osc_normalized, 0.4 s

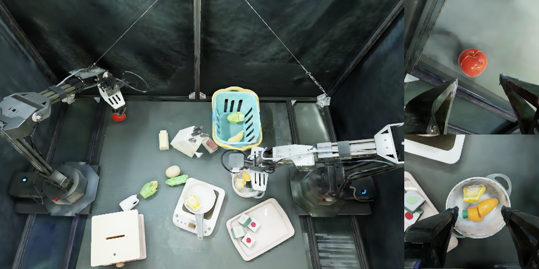R 30 -190 100, 2 28 -96, 100 -8 -1, 60. L 320 331 88, -1 0 -100, -80 -60 1, 59. Camera -254 -9 1002, 45 -2 -89, 0 -100 2

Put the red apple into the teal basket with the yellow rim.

[0.000, 0.000, 0.000, 0.000, 0.000, 0.000, -1.00, 0.051, 0.015, -0.131, 0.000, 0.000, 0.000, -1.00]
